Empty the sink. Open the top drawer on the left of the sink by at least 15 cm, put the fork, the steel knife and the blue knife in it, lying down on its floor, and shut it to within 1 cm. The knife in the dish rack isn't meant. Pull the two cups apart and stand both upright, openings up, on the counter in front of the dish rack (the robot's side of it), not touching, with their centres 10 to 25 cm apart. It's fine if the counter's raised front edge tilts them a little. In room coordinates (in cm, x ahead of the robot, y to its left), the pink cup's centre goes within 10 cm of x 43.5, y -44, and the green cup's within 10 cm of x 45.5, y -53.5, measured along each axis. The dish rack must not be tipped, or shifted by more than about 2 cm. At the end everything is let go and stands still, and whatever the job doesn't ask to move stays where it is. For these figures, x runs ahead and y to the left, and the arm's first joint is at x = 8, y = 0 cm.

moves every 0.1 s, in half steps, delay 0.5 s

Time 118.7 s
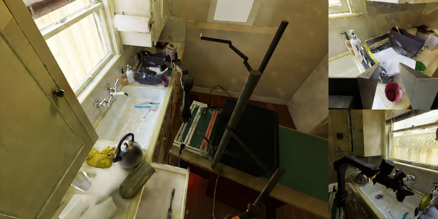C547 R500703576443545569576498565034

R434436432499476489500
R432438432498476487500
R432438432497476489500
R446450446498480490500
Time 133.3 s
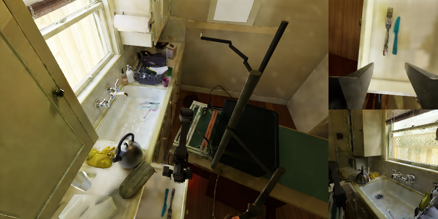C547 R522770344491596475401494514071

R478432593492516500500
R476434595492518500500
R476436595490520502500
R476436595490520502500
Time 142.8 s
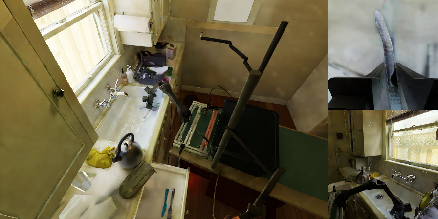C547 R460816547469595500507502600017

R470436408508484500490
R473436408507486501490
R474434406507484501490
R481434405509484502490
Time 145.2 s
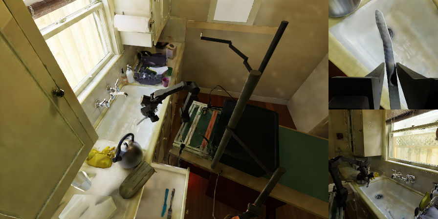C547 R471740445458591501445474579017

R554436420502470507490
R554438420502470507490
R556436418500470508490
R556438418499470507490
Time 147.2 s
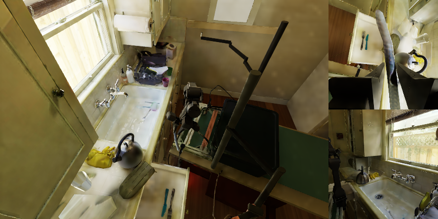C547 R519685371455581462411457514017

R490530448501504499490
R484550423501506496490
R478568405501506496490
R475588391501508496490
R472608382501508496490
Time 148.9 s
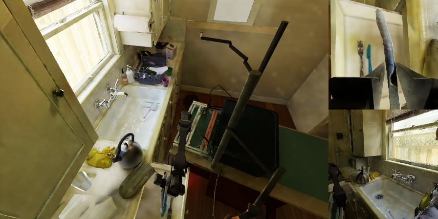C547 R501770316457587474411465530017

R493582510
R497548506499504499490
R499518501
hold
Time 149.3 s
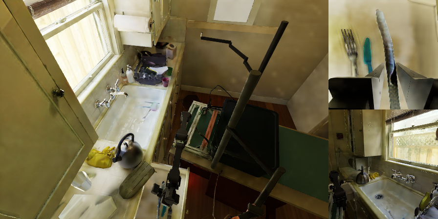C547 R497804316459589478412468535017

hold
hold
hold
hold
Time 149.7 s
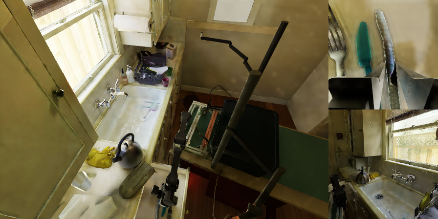C547 R496816318460589479413469538017

R500502500501498501490
R500508500
R500506500500498500514
R500502500500500500510
R500502500501500499510
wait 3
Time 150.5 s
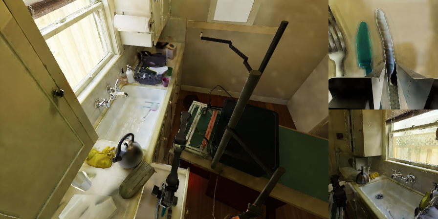C547 R496816318459589478412469537017

hold
R507472504
R513444506500498500500
R543428506501484493500
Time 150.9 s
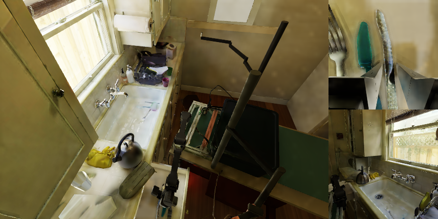C547 R496816318460589479412469537026

R568428505501470487500
R584434506502464483500
R585436507502464483500
R585434507502464483500
R584434506502464483500
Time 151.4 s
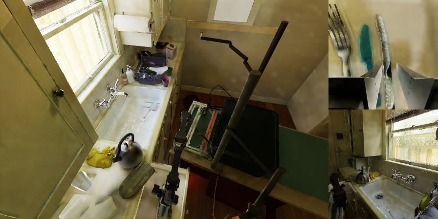C547 R499807319461589478411470534026

R584436509502464483500
R585436507502464483500
R585436507502464483500
R584436509503464481500
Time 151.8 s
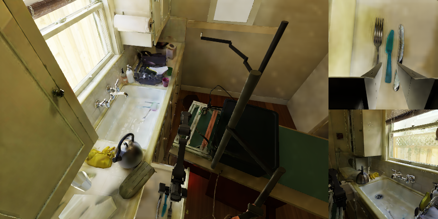C547 R516794319480594471402482510026

R567446507502470486500
R551458506501476490500
R524480503501488496500
R506492500
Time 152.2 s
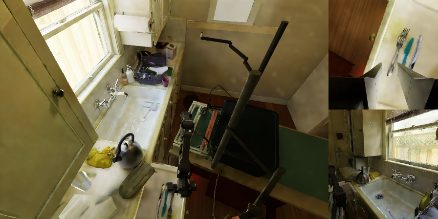C547 R532781320498595470401493485026

hold
hold
hold
hold
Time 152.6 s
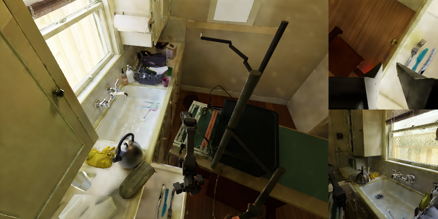C547 R543773321511595472405501468026

R500504497500498503500
R498514490498490511500
R498532482495476523500
R496546472494464533500
R497556468498456541500
R497562465498450547500
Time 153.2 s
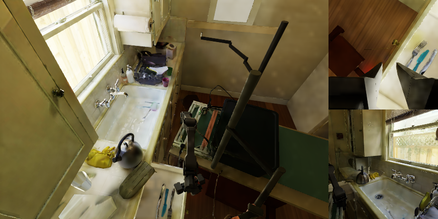C547 R543773320511595472405501468026

R500562465500448551500
R501562466502448551500
R501556472504452549500
R505550477506456546500
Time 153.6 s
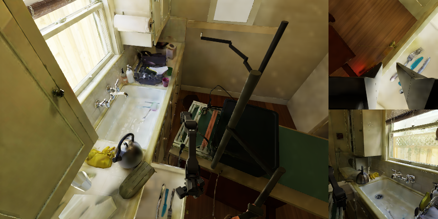C547 R543781315498595470417482448026

R503542481508464539500
R504532487506472529500
R501518493502484518500
R500508497502494507500
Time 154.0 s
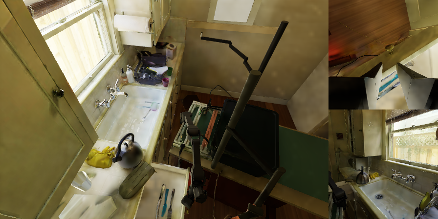C547 R544793309477591466452459422026

hold
hold
hold
hold
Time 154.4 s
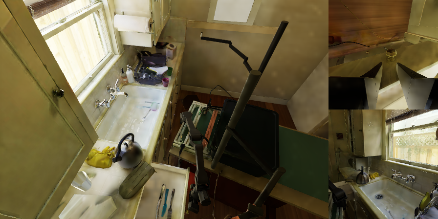C547 R545800306466586463478455414026

hold
hold
R489500501
R475498501500500503500
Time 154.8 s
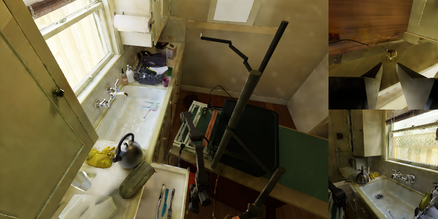C547 R545800306465586464479455413026

R469500504
R468500506500502503500
R471500506
R468500506500502503500
R462502506502502504500
R464500507502504504500
R476500505
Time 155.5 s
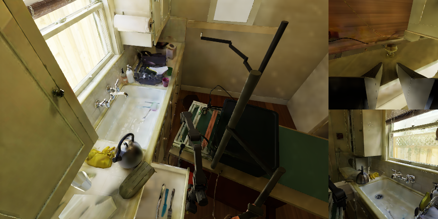C547 R541801307465586464479455413026

R475500504500502503500
R472500504502500504500
R465500506
R462500506500504503500
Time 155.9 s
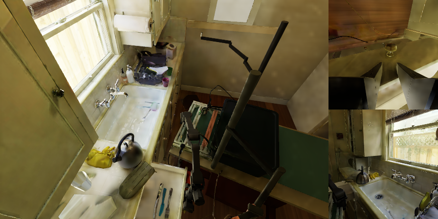C547 R535801308463586465478455413026

R462500506499504504500
R466498504
R466498504502502504500
R465498506
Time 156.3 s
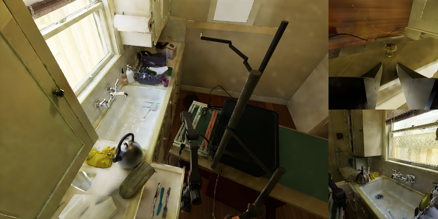C547 R531801308462586465479455413026

R476498503
R473498503499502504500
R470498503
R468500506500502503500
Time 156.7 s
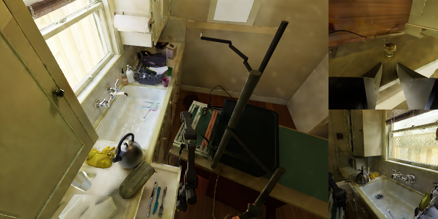C547 R524801309460585466479455413027

R464500507502504504500
R463498505
R463496505
R465498506500502503500
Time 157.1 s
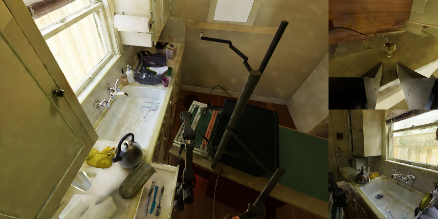C547 R520801310458584466479455413027

R465500506
R476498503500502503500
R476498503500502503500
R470498503500502506500
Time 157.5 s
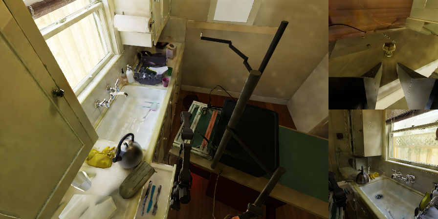C547 R514801311456584467479455413027

R468498506
R462498506
R462498506500504503500
R465498506
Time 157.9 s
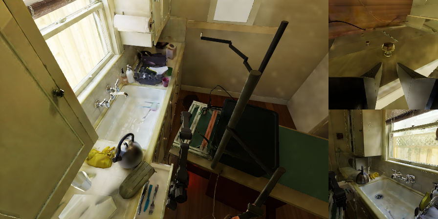C547 R509801312455583468478455414027

R466498504500502506500
R468500506
R476500505
R475498504500502503500
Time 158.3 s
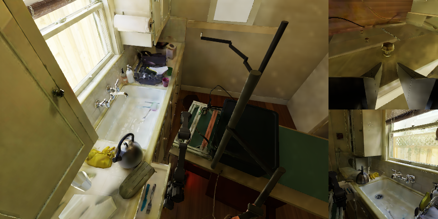C547 R503801312453583468479455414027

R472498504
R466500504500502503500
R462500506502504504500
R462500506
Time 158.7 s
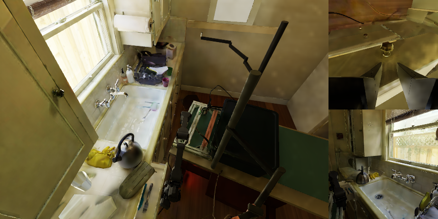C547 R498801313451582469479454414027

R465496506499502504500
R466498507499502504500
R465498506
R475498504
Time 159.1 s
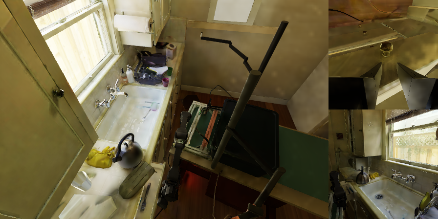C547 R493801314450581469479454414027

R475498504500502503500
R472498504
R469498504502502504500
R465498506
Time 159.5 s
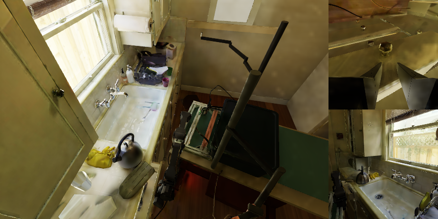C547 R487801315448580470479454414027

R465498506502504504500
R465498506
R465498506
R465498506499502504500
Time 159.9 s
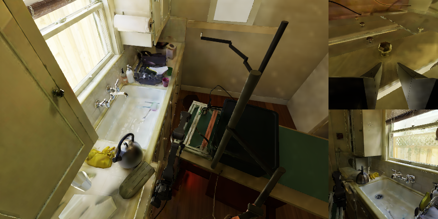C547 R483801315447579470479454414027

R475498504
R480500504
R480500507
R486498504
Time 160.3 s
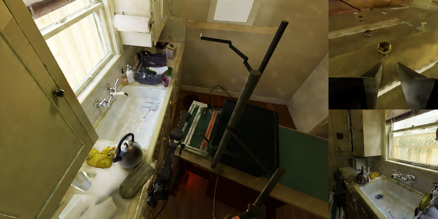C547 R476801316445579472479454414027

R492500503
R514486496500500497500
R538476491500498494500
R565456491497494492540
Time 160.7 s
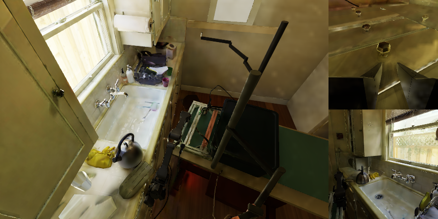C547 R473801317444578472479454414027

R583446497494492489540
R585440504492492488540
R582438507491494489523
R566450508492496490510
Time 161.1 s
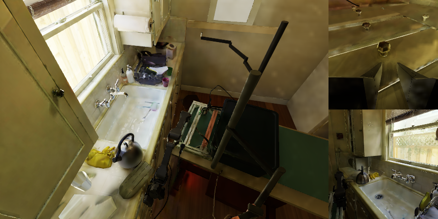C547 R474799317445579472479454414027

R548464506494496495500
R523482505
R507496504
hold
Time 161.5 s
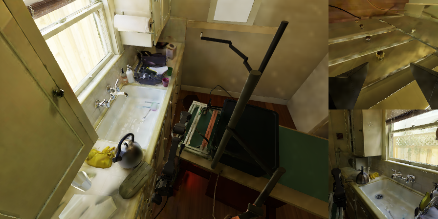C547 R490787317453581465479451415085

hold
hold
hold
hold
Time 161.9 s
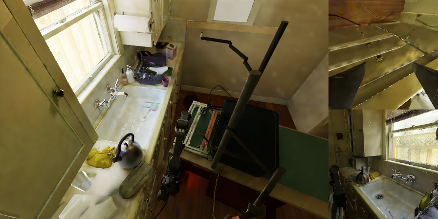C547 R497782317455581462480450416085

hold
hold
hold
hold
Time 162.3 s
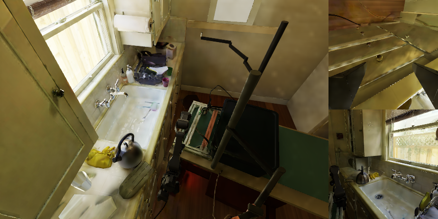C547 R497782318455581462480450416085

hold
hold
hold
hold
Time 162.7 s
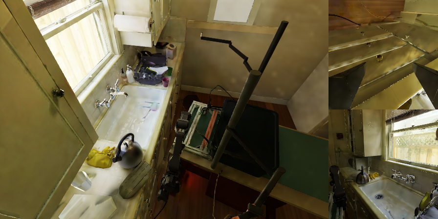C547 R497782318455581462480450416085

hold
hold
hold
hold
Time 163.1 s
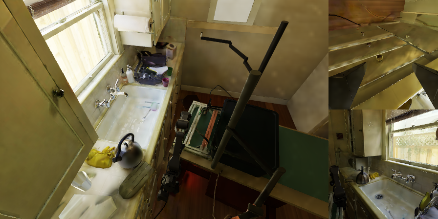C547 R497782318455581462480450416085

done
